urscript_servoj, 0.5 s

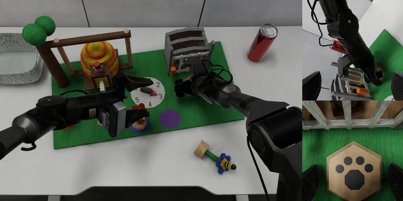R joints 24 123 -71 -27 17 37, 446 -136 26, 48 9 -87, 17 -98 0, 81. L joints -23 91 -46 74 -44 14, 306 11 223, 34 -87 -35, -55 11 -83, 81. Camera -1 -8 889, 41 1 -91, 2 -100 0
servoj([0.4216, 2.1408, -1.2400, -0.4702, 0.2997, 0.6540]) # right
rq_move(48) # right
servoj([-0.4035, 1.5956, -0.7951, 1.2890, -0.7662, 0.2473]) # left
rq_move(49) # left

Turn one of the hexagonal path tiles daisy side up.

servoj([0.4193, 2.1334, -1.2463, -0.4352, 0.3139, 0.6130]) # right
rq_move(209) # right
servoj([-0.3552, 1.5686, -0.7519, 1.3595, -0.9635, 0.4327]) # left
rq_move(45) # left
